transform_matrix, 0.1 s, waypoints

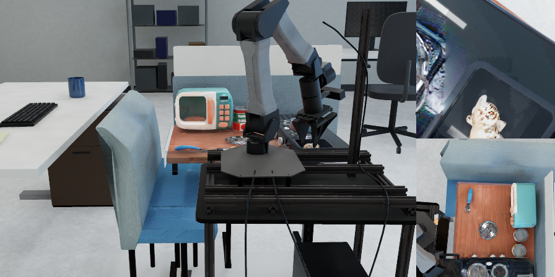R 151 -176 54, 19 -24 -95, -81 -59 -1, 46. Camera -1112 144 446, 96 -1 -29, -1 -100 0
matrix: 0.559 -0.807 0.189 0.151 -0.770 -0.590 -0.243 -0.176 0.308 -0.009 -0.951 0.054; gripper: 0.046

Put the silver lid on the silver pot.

matrix: 0.558 -0.807 0.194 0.179 -0.766 -0.591 -0.254 -0.150 0.320 -0.006 -0.948 0.086; gripper: 0.045
